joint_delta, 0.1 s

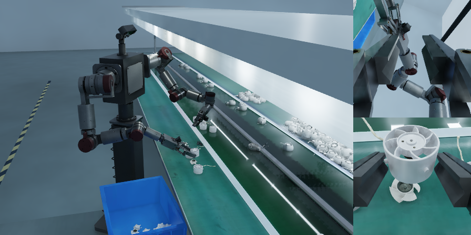R joints 96 -82 -91 -99 20 43 -9, 477 -199 67, 79 37 -49, 44 -90 2, 50. L joints 48 89 -82 -45 -102 69 -13, 422 22 169, 0 -100 -1, 31 -1 95, 25. Camera 934 -1742 871, -32 88 -34, 94 34 0

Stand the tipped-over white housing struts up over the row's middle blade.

R498498497510500494501490 L500500500500500500500501
